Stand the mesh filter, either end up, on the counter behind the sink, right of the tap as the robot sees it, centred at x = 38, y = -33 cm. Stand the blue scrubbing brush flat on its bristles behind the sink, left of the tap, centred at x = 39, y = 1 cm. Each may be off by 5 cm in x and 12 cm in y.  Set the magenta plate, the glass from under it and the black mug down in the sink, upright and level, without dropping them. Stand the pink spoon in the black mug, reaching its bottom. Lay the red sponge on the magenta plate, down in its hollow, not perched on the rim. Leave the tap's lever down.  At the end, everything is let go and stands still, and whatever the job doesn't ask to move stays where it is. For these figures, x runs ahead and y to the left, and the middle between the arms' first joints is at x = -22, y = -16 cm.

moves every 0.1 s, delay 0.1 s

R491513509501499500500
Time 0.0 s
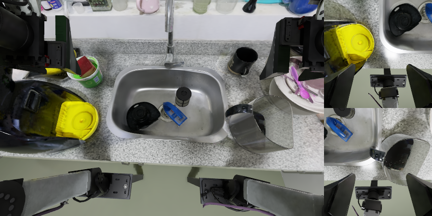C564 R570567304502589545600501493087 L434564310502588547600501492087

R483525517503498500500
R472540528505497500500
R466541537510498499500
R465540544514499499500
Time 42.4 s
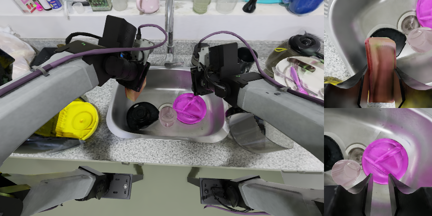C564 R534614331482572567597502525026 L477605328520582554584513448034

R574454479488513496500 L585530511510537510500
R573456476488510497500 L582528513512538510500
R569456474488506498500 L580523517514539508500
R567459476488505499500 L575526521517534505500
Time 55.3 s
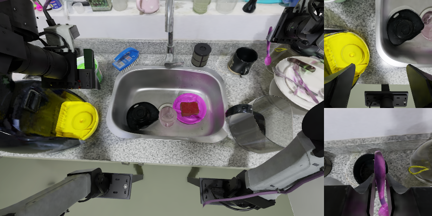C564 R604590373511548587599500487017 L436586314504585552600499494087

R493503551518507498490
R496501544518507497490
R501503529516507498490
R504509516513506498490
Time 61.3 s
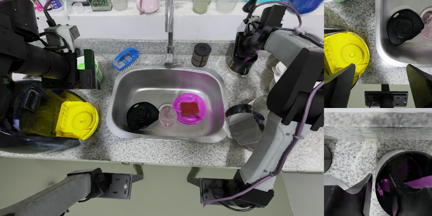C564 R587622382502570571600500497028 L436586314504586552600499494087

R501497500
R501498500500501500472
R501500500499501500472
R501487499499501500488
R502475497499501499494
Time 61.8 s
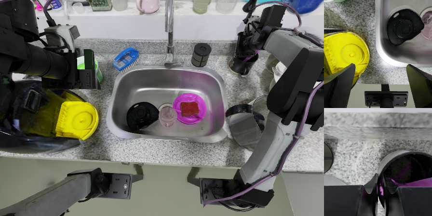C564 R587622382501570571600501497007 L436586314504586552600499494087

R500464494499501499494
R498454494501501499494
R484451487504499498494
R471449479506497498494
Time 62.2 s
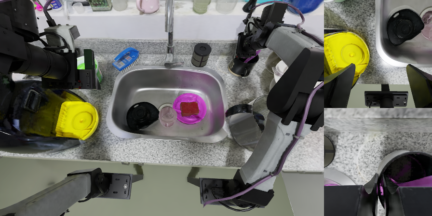C564 R586621379500575567600502497007 L436586314504586552600499494087

R453449467507494497494
R443448464510493497494
R440453466512493497494
R442457471514494497494
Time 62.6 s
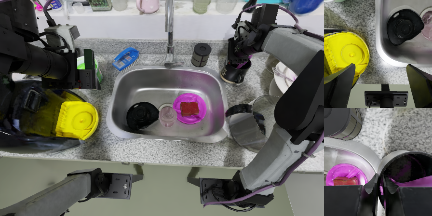C564 R568617363492579561600504507007 L436586314504586552600499494087

R443465479515494498494
R443473484514493498494
R441482492514491498494
R439490497514490499494
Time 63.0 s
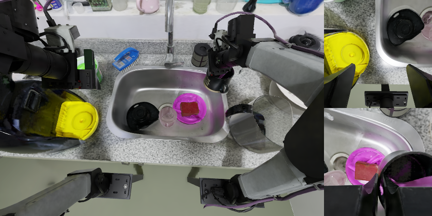C564 R545617348483579559597504522007 L436586314504586552600499494087

R437494503514489500494
R437495507514489501494
R439493515515493501494
R441496520515496502494
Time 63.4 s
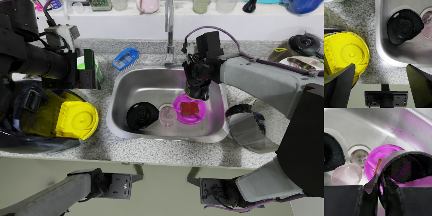C564 R522623341472578556591504540007 L436586314504586552600499494087

R443503524512500501494
R445509524510501501494
R444506528509502501494
R441497534512503503494
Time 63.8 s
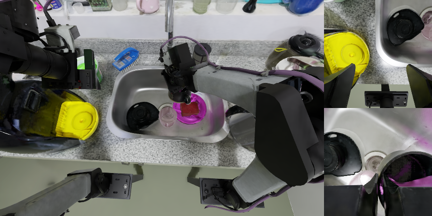C564 R505629339467578554587503549007 L436586314504586552600499494087

R445487538514503504494
R450484536514504505494
R469482533513505504494
R485481530512506504494
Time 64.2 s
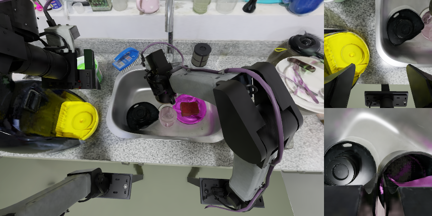C564 R486636341464577552584503554007 L436586314504586552600499494087

R496479529511507503494
R498479529511507503494
R498479528510507503494
R497478528510506503494
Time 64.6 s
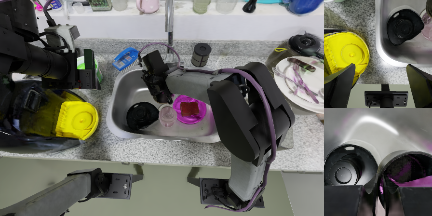C564 R484636342465577553585502553007 L436586314504586552600499494087

R496480525510505503494
R497485518508504503494
R499493510504502501494
R501498504
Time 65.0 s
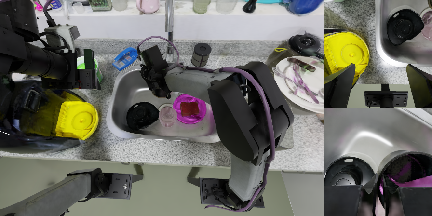C564 R483631347465571561587500550007 L436586314504586552600499494087

hold
hold
R502502498
R502502498
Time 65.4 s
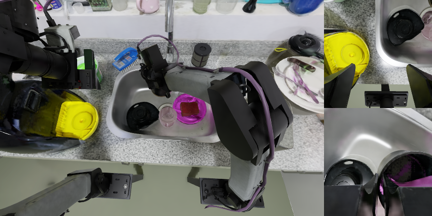C564 R483631348465570562587500549007 L436586314504586552600499494087

R502502498
R502502498
R502502498
R502502498
R501502498
R501502498
R501502498
R501502498
R501502498
R500502498
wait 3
R502506498499501502494
R505512496498502505494
R505521495498502505494
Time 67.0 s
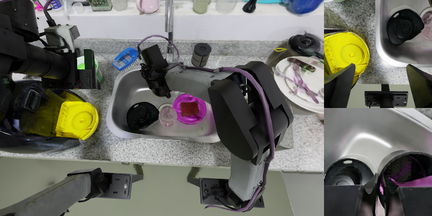C564 R483631348466571562587500549007 L436586314504586552600499494087

R503529495498502505494
R498532497500501504494
R494533500501500504494
R494533500502500504494
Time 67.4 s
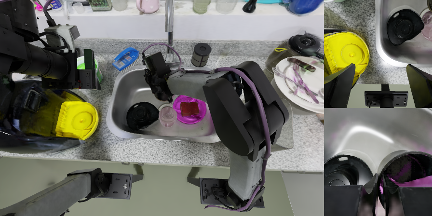C564 R486640347467573560588502547007 L436586314504586552600499494087

R494532500502499505494
R494532500503499505494
R494531501503499505494
R494528501503500504494
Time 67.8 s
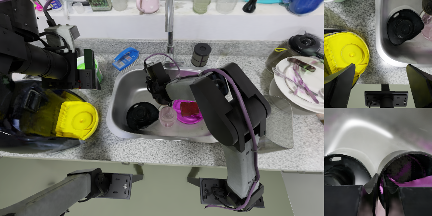C564 R486651346467573560588502547007 L436586314504586552600499494087

R495523501503500504494
R495518501503500504494
R495516500503499504494
R497514496502499504494
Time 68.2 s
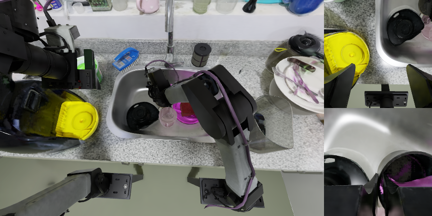C564 R485659347467573560588502547007 L436586314504586552600499494087

R499513493502499504494
R501513490501499503494
R502515488
R503515488499500502518
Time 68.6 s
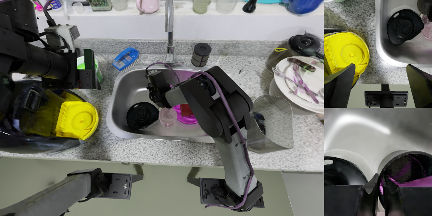C564 R485661347465570562588502547007 L436586314504586552600499494087

R503515488498500501518
R502515488497500501514
R504517485496499500500
R505519483495499499500
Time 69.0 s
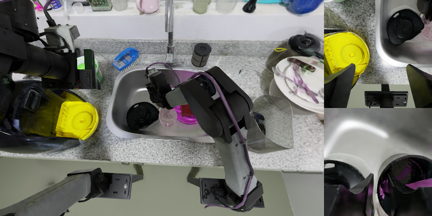C564 R484659349464567565588503547024 L436586314504586552600499494087

R506520483494499499500
R504505481494499499500
R499486481496498499500
R499469482497498500500
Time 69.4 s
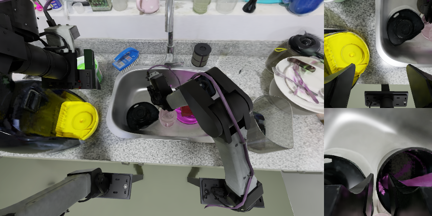C564 R486662346465569563588502547024 L436586314504586552600499494087

R502452484
R509442481497502500508
R516441476496505499508
R530444465494509497515
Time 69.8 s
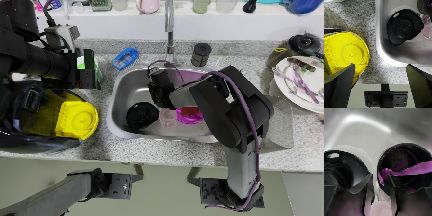C564 R488650343464569563589503546029 L436586314504586552600499494087

R542447458492512495511
R552448455491515493517
R555446456491516492512
R560448458490517492516
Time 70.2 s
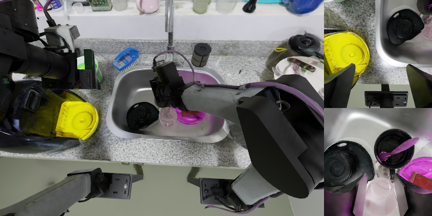C564 R496631333470570564592504539049 L436586314504586552600499494087

R566452458489517491510
R571456458488517492514
R571456458487516493509
R570453461488516494512
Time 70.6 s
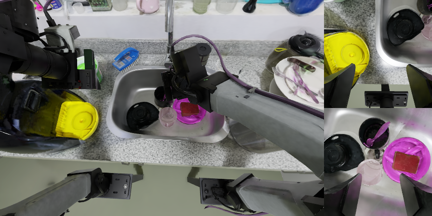C564 R513614325482574564597502525067 L436586314504586552600499494087

R568448464489515495507
R563447465490513496511
R559450464489511496507
R548460464489508497508
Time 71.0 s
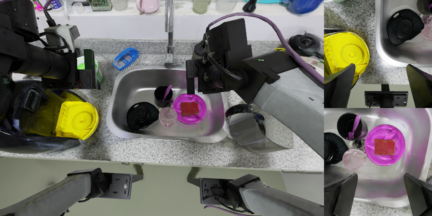C564 R533598319495578562600501507081 L436586314504586552600499494087

R538468465490505497500
R522482468491500498500
R510489474493498498500
R503492479495497499500
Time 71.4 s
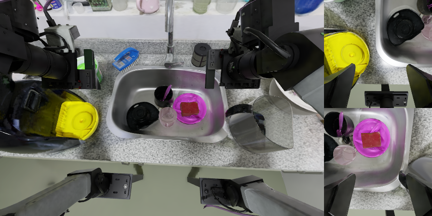C564 R544590315502582558600499497086 L436586314504586552600499494087

R501491483497497500500
R501489486498497500500
R501489487499497500500
R501490489
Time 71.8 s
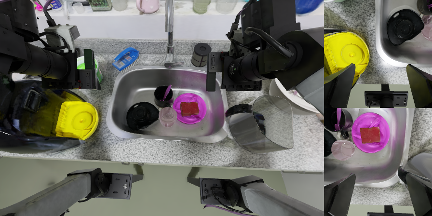C564 R545590312501583555600499499086 L436586314504586552600499494087

R501494492
R501498495
R501501498
hold
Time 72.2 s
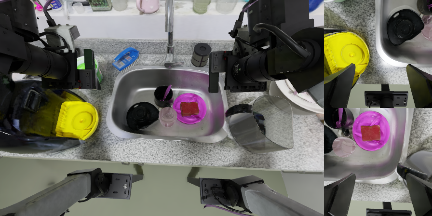C564 R545588310500583555600499501086 L436586314504586552600499494087

hold
hold
hold
hold
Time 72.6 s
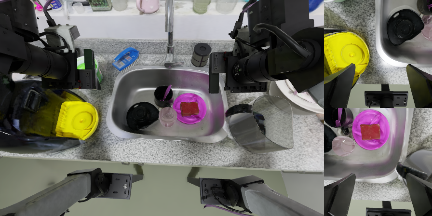C564 R545588310500584555600499501086 L436586314504586552600499494087

hold
hold
hold
hold
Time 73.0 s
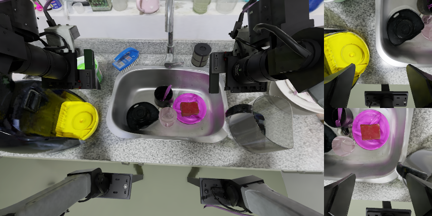C564 R545588310500584555600499501086 L436586314504586552600499494087

hold
hold
hold
hold
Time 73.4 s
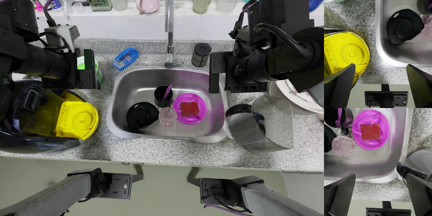C564 R545588310500584555600499501086 L436586314504586552600499494087

hold
hold
hold
hold
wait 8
done
